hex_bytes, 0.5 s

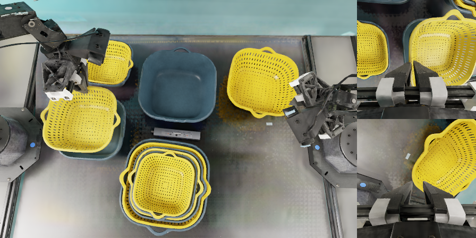R 320 602 219, -15 96 23, -52 -28 81, 20. L -211 564 250, 20 96 -21, -6 -20 -98, 2. Camera 716, 3 96 29, 100 -3 0

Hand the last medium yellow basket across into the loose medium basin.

7FE8028057F37FF7FFAB4800802815800800800FFF
